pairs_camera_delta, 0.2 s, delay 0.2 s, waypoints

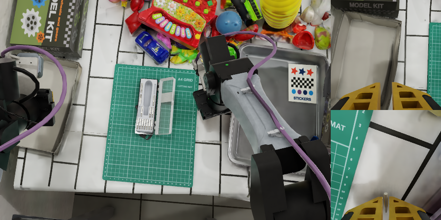R 119 -8 850, 0 22 98, 95 -31 7, 2. L -255 -26 697, 0 -28 96, 100 1 0, 7. Camera 849, 0 -22 -98

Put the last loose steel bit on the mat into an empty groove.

R: position x=-30 y=-22 z=-48 rotation rx=+4.8 ry=+0.3 rz=+6.6 grip=-2 | L: position x=+0 y=+0 z=+0 rotation rx=-0.7 ry=-0.1 rz=+0.2 grip=-1
